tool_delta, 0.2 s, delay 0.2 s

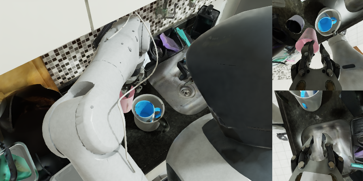R 208 824 536, -52 82 -25, -43 0 90, 27. L -11 695 410, 0 99 -12, 100 -1 -7, 16. Camera 1107, 0 86 51, 100 0 0

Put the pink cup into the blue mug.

R500500500500500500501 L507575516494514512484
